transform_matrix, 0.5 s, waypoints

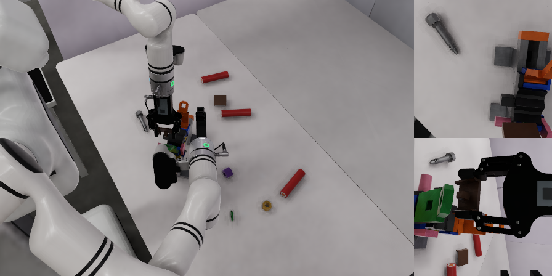R 395 -30 205, 45 82 -35, 17 31 93, 28. L 307 9 148, -14 -16 -98, 77 -64 0, 41. Camera 115 -540 935, 29 50 -82, 86 -51 0
right matrix: -0.878 0.173 0.447 0.395 0.479 0.310 0.821 -0.030 0.004 0.935 -0.355 0.205; gripper: 0.028
left matrix: 0.627 0.767 -0.137 0.307 0.750 -0.642 -0.161 0.009 -0.211 -0.002 -0.978 0.148; gripper: 0.041

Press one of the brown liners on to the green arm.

right matrix: -0.878 0.172 0.446 0.395 0.478 0.311 0.821 -0.030 0.002 0.935 -0.356 0.205; gripper: 0.027
left matrix: 0.676 0.720 -0.157 0.310 0.700 -0.694 -0.168 -0.008 -0.230 0.003 -0.973 0.142; gripper: 0.029
